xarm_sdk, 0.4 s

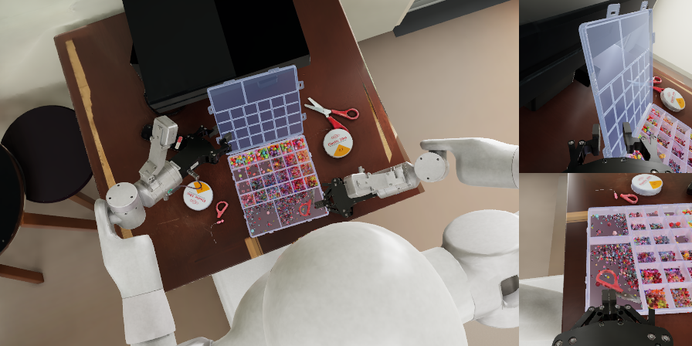R 182 -106 21, 7 87 -49, 100 -8 0, 0. L 399 49 85, 36 -87 -34, -81 -48 35, 28. Camera 132 61 1108, 15 -6 -99, -36 -93 0
right.set_servo_cartesian([181.6, -106.5, 21.0, 179.6, -60.6, 85.7])
right.set_gripper_position(0)
left.set_servo_cartesian([399.2, 49.4, 85.1, 134.3, -60.9, -17.7])
left.set_gripper_position(339)

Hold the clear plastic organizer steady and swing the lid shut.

right.set_servo_cartesian([181.5, -108.4, 19.0, 179.9, -60.0, 85.3])
left.set_servo_cartesian([374.9, 48.6, 97.0, 163.2, -69.0, -52.1])
left.set_gripper_position(338)
